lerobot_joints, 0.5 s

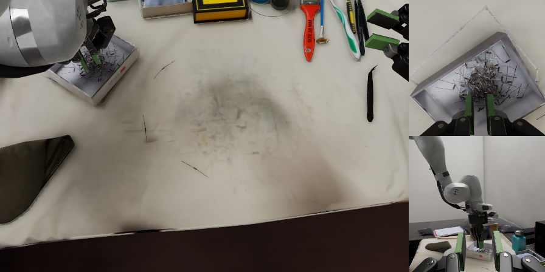R joints 67 -77 -111 -143 25 117 -126, 410 -261 247, 16 95 28, 99 -17 0, 35. L joints -37 16 21 -142 -28 162 -13, 484 187 41, 11 -7 -99, 40 -91 11, 17. Camera -10 -3 841, 39 -2 -92, 0 -100 2
{"right_j1.pos": 67.5, "right_j2.pos": -76.6, "right_j3.pos": -110.7, "right_j4.pos": -142.9, "right_j5.pos": 24.9, "right_j6.pos": 117.3, "right_j7.pos": -126.2, "right_grip.pos": 40, "left_j1.pos": -37.3, "left_j2.pos": 16.2, "left_j3.pos": 21.1, "left_j4.pos": -142.3, "left_j5.pos": -28.2, "left_j6.pos": 162.5, "left_j7.pos": -13.5, "left_grip.pos": 19}

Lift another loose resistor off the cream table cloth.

{"right_j1.pos": 67.5, "right_j2.pos": -76.6, "right_j3.pos": -110.7, "right_j4.pos": -142.9, "right_j5.pos": 24.9, "right_j6.pos": 117.3, "right_j7.pos": -126.2, "right_grip.pos": 40, "left_j1.pos": -47.9, "left_j2.pos": 8.7, "left_j3.pos": 29.7, "left_j4.pos": -146.7, "left_j5.pos": -11.7, "left_j6.pos": 161.1, "left_j7.pos": -34.1, "left_grip.pos": 50}
